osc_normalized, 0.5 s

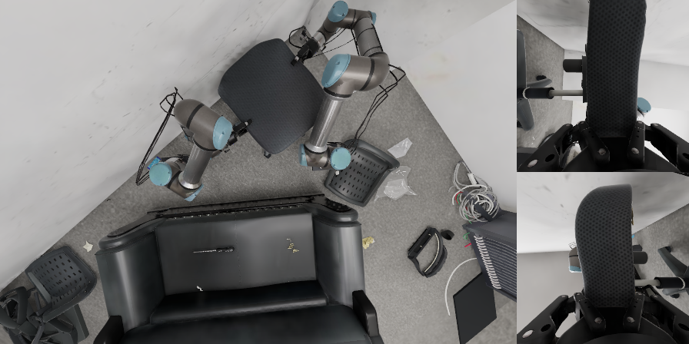R 486 -249 472, -66 75 5, -13 -5 -99, 77. L 225 -21 482, 48 -88 5, 8 10 99, 72. Camera 77 1 1526, -11 -3 -99, -8 -100 4

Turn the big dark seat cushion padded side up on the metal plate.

[-0.002, -0.003, -0.061, 0.000, 0.000, 0.000, 0.12, -0.003, 0.002, -0.058, 0.000, 0.000, 0.000, 0.23]
